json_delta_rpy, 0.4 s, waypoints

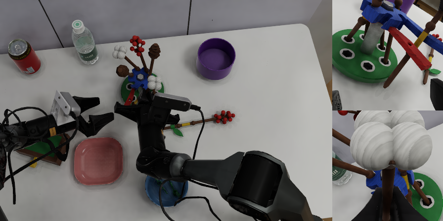R 396 9 147, 92 3 -40, -15 -90 -42, 7. L 397 130 72, 34 -88 -32, -76 -46 47, 85. Camera 17 -1 1018, 35 -4 -94, -12 -99 0

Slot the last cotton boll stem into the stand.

{"right": {"position": {"x": 12.8, "y": -2.8, "z": 2.1}, "rotation": {"roll": 0.4, "pitch": 0.5, "yaw": 1.0}, "grip": 0.00}, "left": {"position": {"x": -0.2, "y": -0.1, "z": 0.0}}}
